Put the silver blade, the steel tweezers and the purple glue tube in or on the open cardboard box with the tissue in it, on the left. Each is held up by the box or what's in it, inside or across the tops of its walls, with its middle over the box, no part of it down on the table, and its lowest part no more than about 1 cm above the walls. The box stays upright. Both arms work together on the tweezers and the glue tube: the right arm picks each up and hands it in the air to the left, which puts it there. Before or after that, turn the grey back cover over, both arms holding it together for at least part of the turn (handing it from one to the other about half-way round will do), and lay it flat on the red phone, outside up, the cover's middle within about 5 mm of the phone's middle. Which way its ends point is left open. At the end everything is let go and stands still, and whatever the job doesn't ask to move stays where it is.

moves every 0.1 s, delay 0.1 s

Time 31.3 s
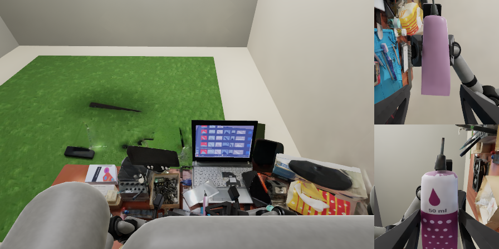C546 R514668309402492517492600501042e577609244 L503668300598500518500400500057e447607234

L521501507
L524500507
L524501506
L519501505
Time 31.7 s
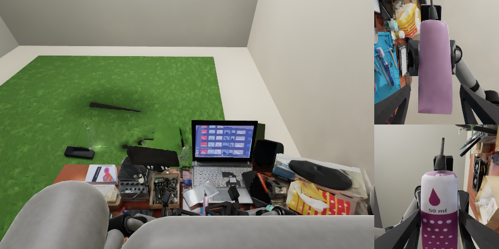C546 R514668309402492517492600501042e577609244 L511668303598500518500400499057e451608235

L514501504
L507502502
L505502501
L502502500500499501477
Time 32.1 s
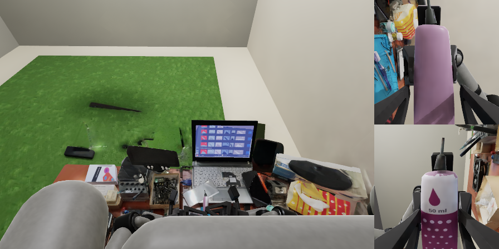C546 R514668309402492517492600501042e577609244 L516668304598499518499400499057e454609235

L501502500500499501477
L501501500500500500489
L501501499499500500491
L501501500499500500491
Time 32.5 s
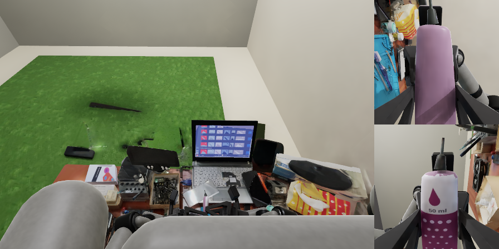C546 R514668309402491517492600501042e577609244 L516668304598500518500400499045e454610235

L501501500500500500491
R500502499500500500514
R500502499500500500513
R500501500500500500510
hold
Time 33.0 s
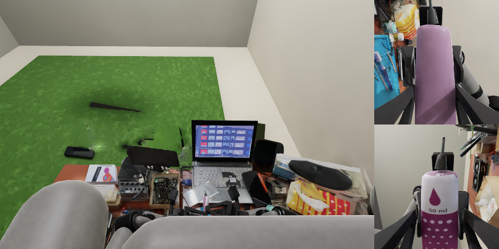C546 R514668309402491517492600501053e577609244 L517669304598500518500400499044e454610235

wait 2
R504502499 L499500500
R508502498 L498500500501501501490
R516503496500500498500 L493499499504503504490
R522505495500499495500 L490498498506505505490
